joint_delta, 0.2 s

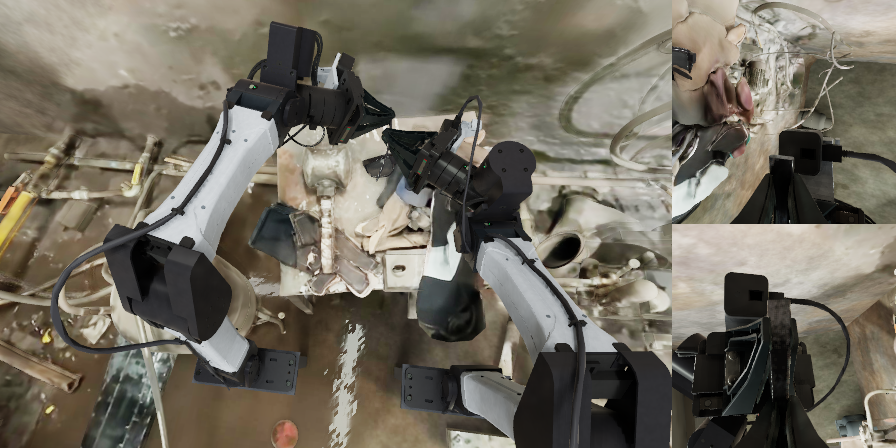R joints 6 83 45 40 -51 101, 381 -36 286, 54 84 2, -13 11 -99, 7. L joints -13 104 96 -34 53 -55, 423 -25 285, 25 -88 -41, 14 -38 91, 10. Camera 44 -1 745, 36 8 -93, 10 -99 -4

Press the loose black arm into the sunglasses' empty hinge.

R500499497507496503493 L500497495510492502520
